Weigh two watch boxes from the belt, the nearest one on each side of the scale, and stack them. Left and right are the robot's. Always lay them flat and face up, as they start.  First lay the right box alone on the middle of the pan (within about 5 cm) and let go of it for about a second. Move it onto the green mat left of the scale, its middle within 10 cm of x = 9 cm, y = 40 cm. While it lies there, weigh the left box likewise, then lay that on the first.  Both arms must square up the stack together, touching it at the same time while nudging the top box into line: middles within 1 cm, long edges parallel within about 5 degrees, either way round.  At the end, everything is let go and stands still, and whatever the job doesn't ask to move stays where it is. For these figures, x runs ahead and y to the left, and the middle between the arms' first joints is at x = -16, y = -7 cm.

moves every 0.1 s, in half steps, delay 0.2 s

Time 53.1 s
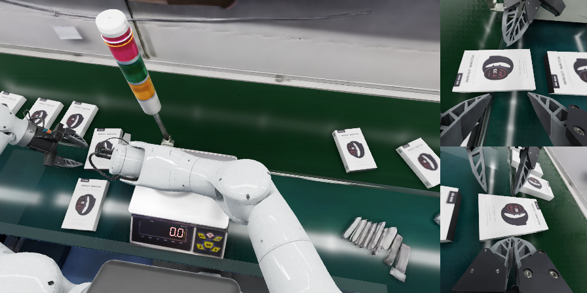C564 R410694336447573543525465590000e514621282 L381694336552586500499500400067e375607269

R487508497e485514487 L514506499
R487500497e489512488 L512502499
R490500494 L506502499
R490498494 L506500501
R488496492 L509500502
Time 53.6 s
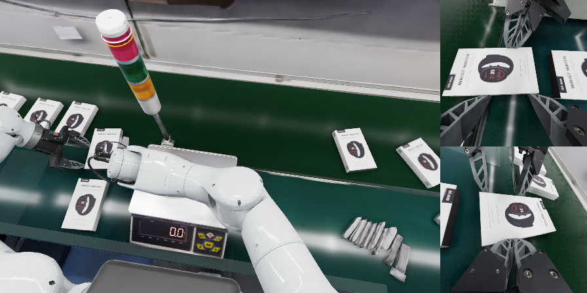C564 R408696336448574543526465590000e511624279 L383697336551586500500500400067e376608269

R486494491 L511498504
R485494489 L513498503
R483490487 L515496505
R481488486 L518494506
R481482486 L517488504
